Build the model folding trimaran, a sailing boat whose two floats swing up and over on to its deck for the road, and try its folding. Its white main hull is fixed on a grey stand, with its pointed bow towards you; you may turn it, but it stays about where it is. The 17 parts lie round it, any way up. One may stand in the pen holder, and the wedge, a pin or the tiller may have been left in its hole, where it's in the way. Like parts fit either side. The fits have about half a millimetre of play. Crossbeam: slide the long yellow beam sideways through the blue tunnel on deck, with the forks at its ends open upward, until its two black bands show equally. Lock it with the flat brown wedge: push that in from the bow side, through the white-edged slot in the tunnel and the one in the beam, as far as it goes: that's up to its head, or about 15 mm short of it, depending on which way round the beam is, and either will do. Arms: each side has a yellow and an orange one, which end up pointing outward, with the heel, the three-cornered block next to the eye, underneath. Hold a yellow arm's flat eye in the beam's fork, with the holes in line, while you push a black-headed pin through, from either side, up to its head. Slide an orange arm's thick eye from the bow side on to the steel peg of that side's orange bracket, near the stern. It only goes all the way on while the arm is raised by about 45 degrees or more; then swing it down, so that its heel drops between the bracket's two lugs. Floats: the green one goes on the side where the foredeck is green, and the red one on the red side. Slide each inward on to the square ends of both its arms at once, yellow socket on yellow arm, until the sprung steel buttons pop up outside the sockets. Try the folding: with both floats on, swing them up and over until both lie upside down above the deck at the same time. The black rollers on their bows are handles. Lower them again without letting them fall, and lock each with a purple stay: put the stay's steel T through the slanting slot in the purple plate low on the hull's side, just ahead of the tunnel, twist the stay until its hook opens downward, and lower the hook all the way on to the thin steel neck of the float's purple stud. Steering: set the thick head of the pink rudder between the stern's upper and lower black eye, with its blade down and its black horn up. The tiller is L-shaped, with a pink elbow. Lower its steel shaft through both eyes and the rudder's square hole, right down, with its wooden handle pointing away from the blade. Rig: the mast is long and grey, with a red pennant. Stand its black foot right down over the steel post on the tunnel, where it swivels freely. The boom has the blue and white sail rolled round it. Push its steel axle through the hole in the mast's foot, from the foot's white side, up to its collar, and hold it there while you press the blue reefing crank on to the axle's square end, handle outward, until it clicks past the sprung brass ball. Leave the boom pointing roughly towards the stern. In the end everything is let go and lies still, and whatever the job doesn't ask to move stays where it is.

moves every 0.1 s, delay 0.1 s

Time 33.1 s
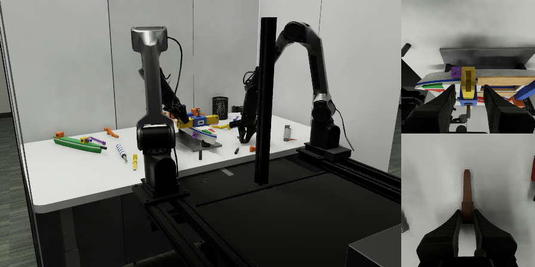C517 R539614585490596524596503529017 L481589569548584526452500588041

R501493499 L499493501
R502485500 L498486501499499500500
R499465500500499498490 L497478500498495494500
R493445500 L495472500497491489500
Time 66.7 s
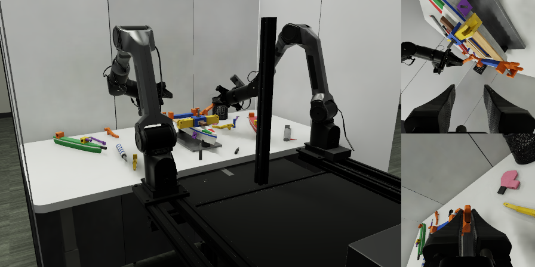C517 R511581619430536562565568534010 L467569576567535565430557542041

R499492503503500502491
R500492503503500502491
R500492503503500502491
R500492503
R499492503
R499493502
R499494502
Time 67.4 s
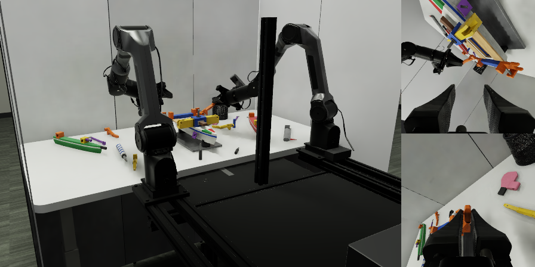C517 R511580620430535562564569534010 L467569576567535565430557542041

R499494502
R499494502
R500495501
R500495501
R499495501
R500495501
R500495501
R500494502
R500494503
R501493504503499502491
R501492504504499502491
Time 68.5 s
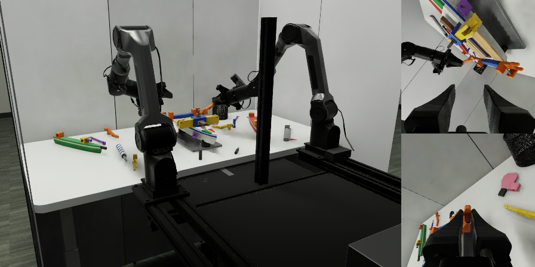C517 R511580620430534562564568535010 L467569576567535565430557542041

R500492503504499502491
R499494501503499502491
R499495501
R500497501
